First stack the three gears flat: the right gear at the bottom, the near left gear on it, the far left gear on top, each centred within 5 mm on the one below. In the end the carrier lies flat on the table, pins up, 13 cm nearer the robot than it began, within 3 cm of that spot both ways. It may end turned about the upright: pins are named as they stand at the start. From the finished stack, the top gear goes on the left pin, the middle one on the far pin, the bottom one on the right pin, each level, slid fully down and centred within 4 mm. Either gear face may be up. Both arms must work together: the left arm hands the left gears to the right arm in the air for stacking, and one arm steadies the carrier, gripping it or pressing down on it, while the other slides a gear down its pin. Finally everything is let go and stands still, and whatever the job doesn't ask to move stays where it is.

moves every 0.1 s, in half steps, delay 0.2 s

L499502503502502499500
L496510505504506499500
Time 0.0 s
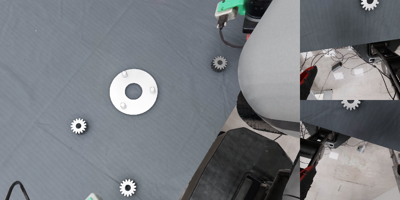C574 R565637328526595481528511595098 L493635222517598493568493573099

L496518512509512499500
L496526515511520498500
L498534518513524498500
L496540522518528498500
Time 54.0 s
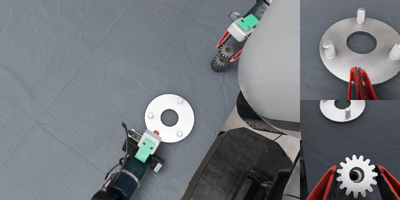C574 R550654325446571456436499577042 L505674276545550574585503447000

L502520484491500501500
L502520484491502501500
L502520484493502500500
L502520484493502500500
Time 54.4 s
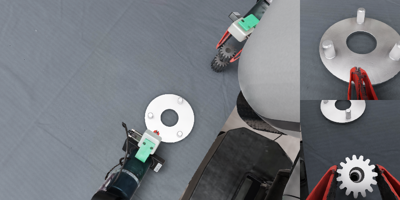C574 R550653325445571456436499577042 L505674276545550574585502447000

L502520484491500501500
L502520484491500501500
L502520484494502502500
R497504495497498499490 L502520484493502500500
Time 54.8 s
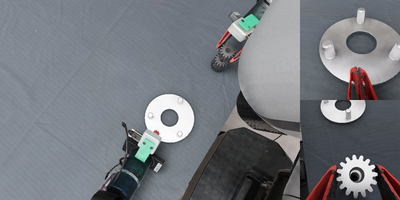C574 R550653325445571456436499577042 L505674276545550574585502447000

R485512481497494499490 L502520484493500500500
R466522460496490501490 L502520484491500501500
R449528435494484502490 L502520484491502501500
R435528411493480504490 L502520484493502500500
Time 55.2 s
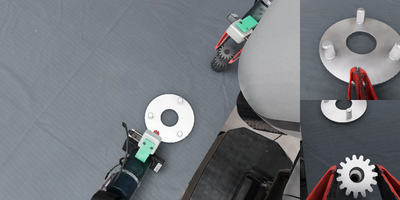C574 R549655324447571454435500576042 L505674276545550574585503447000

R425526392492478506490 L502520484493500500500
R421520375490478507490 L502520484491500501500
R423510364491478508490 L500520483491502501500
R430500359491478508490 L500520483493502500500
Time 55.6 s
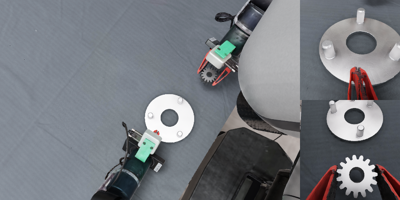C574 R537662308452569446427502568042 L506674276545550574585502447000

R439490363491478508490 L500520483493500500500
R450486379491482508490 L499520484491500501500
R463484405493488507490 L500520483491502501500
R478488438496492505490 L500520483491502501500
